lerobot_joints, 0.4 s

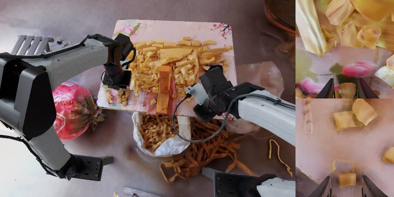R joints 29 97 52 -38 -2 -16, 260 -156 14, 11 11 -99, 71 -70 0, 34. L joints -21 117 82 -60 2 -21, 328 181 19, -10 0 -99, 1 -100 -1, 27. Camera 90 10 611, 32 8 -94, 11 -99 -5
{"right_j1.pos": 29.4, "right_j2.pos": 96.7, "right_j3.pos": 52.5, "right_j4.pos": -37.6, "right_j5.pos": -2.4, "right_j6.pos": -15.9, "right_grip.pos": 35, "left_j1.pos": -20.9, "left_j2.pos": 117.2, "left_j3.pos": 82.0, "left_j4.pos": -60.3, "left_j5.pos": 1.6, "left_j6.pos": -21.2, "left_grip.pos": 28}

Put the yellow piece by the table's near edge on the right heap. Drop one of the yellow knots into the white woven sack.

{"right_j1.pos": 29.4, "right_j2.pos": 96.9, "right_j3.pos": 52.7, "right_j4.pos": -37.4, "right_j5.pos": -2.5, "right_j6.pos": -15.9, "right_grip.pos": 14, "left_j1.pos": -20.9, "left_j2.pos": 117.4, "left_j3.pos": 82.2, "left_j4.pos": -60.7, "left_j5.pos": 1.8, "left_j6.pos": -21.2, "left_grip.pos": 14}
